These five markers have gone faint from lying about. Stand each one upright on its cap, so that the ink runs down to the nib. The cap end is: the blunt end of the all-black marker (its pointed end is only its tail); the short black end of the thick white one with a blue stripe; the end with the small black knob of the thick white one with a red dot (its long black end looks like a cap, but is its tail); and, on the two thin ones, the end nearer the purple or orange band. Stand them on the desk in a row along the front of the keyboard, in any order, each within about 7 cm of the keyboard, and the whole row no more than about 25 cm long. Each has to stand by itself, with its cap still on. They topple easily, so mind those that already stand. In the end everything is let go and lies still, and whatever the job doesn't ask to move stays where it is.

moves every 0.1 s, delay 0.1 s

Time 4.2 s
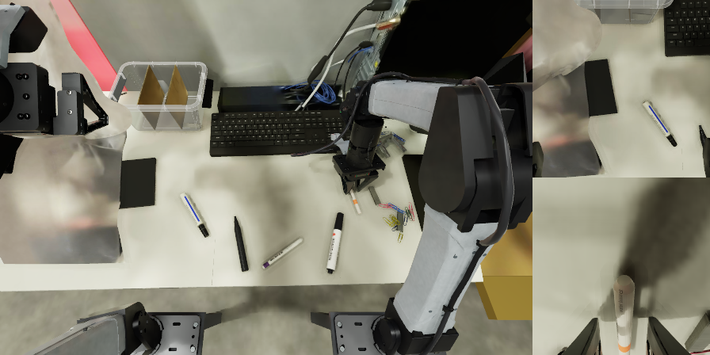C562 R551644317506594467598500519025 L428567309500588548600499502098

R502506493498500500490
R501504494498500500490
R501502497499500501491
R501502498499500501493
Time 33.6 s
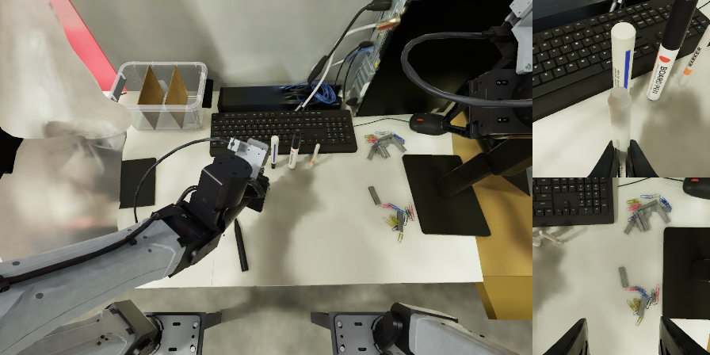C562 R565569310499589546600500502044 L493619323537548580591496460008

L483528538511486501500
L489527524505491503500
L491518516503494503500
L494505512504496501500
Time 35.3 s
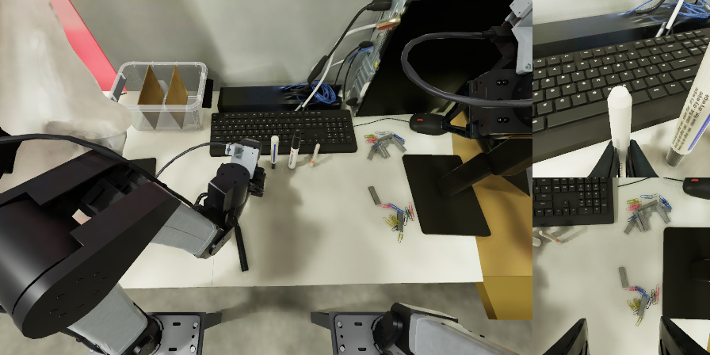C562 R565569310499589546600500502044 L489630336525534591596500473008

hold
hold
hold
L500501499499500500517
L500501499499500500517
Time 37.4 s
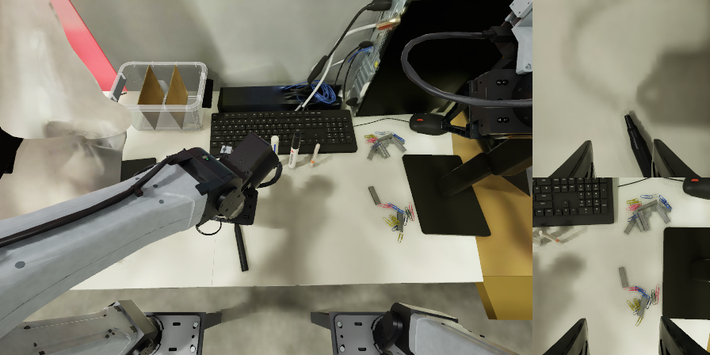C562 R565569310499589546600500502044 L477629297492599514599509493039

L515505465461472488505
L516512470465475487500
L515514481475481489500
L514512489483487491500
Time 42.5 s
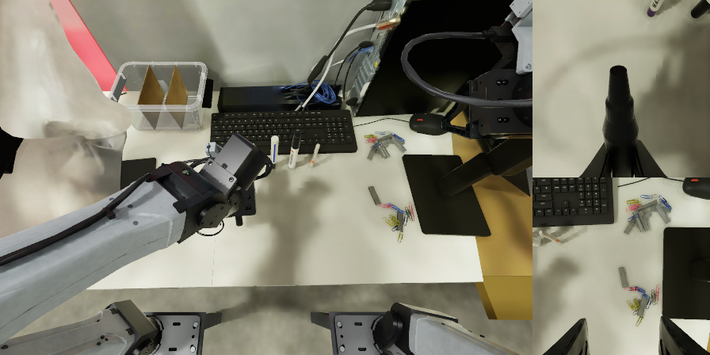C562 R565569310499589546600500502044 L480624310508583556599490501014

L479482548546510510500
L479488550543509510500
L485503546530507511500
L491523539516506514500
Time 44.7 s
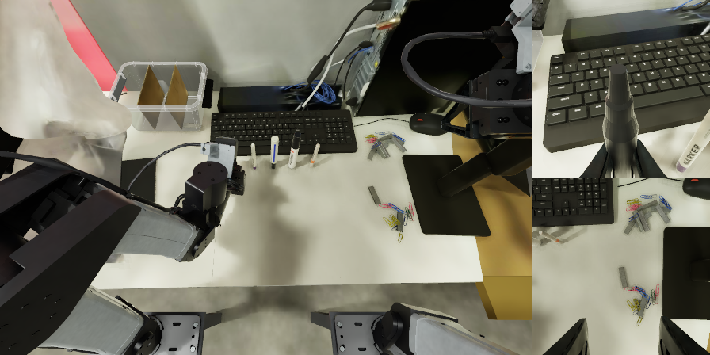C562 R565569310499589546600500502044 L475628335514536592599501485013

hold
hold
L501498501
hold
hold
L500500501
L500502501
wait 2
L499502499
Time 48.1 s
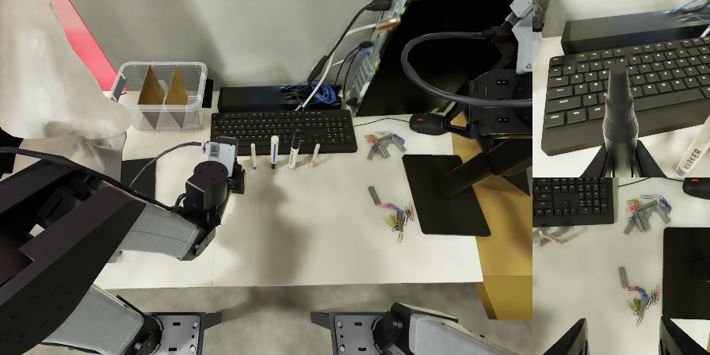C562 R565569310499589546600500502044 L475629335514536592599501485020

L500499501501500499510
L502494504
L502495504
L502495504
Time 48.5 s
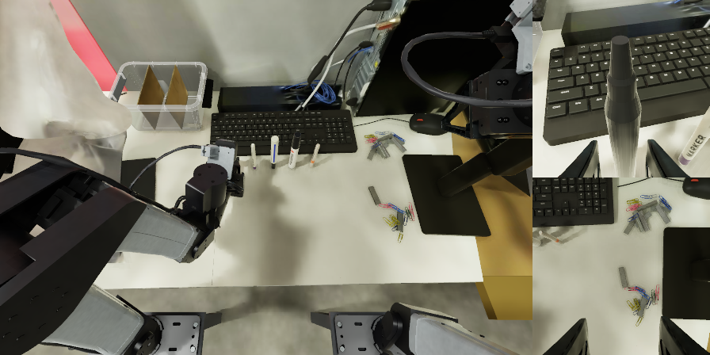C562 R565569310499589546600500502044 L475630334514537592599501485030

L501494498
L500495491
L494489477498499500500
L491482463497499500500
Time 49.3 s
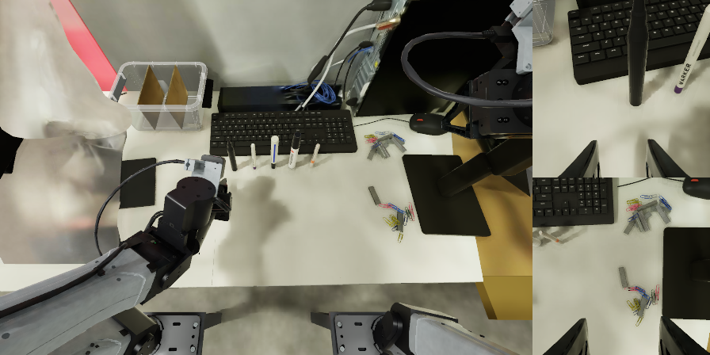C562 R565569310499589546600500502044 L466624312509556582599504486030

L486456486498493495500
L492461496501495495500
L496474502503496496500
L498482504503497497500
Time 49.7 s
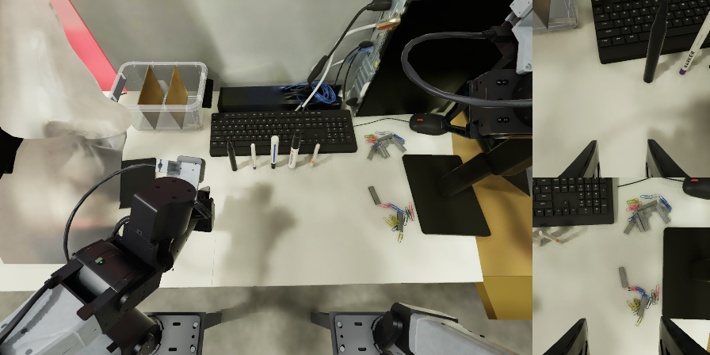C562 R565569310499589546600500502044 L462616307507561579599502489030

L499485505503498498500
L499486505503498498500
L499486505503498498500
L499486505503498498500
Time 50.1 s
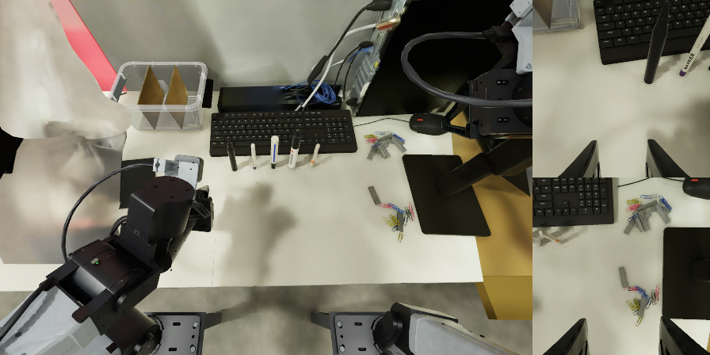C562 R565569310499589546600500502044 L462615307507561579600501490030

L499488504503499499500
L499493502
L499497501
hold
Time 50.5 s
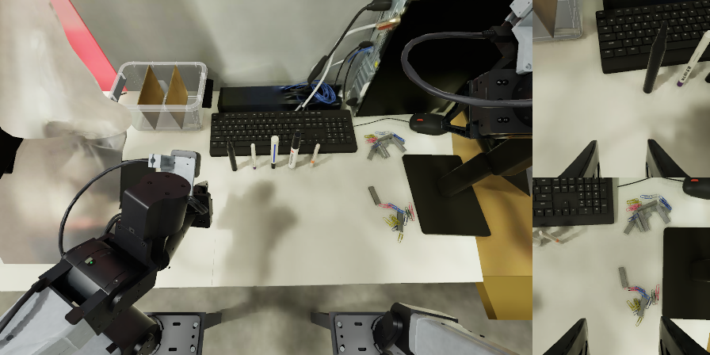C562 R565569310499589546600500502044 L462612308507559581600500491030

hold
hold
hold
hold
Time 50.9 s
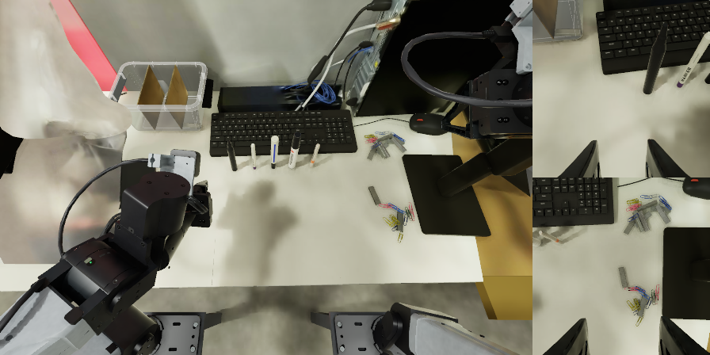C562 R565569310499589546600500502044 L462612308507558581600500491030

hold
hold
hold
hold
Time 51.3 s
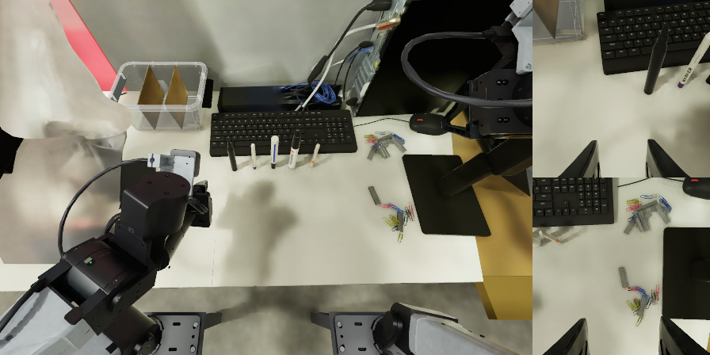C562 R565569310499589546600500502044 L462612308507558581600500492030

hold
hold
hold
hold
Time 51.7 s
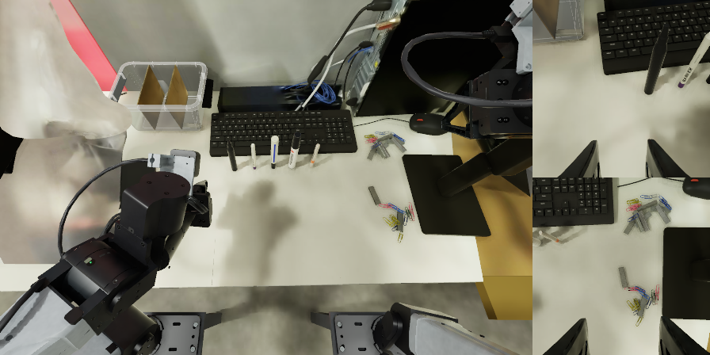C562 R565569310499589546600500502044 L462612308507558581600500492030

done
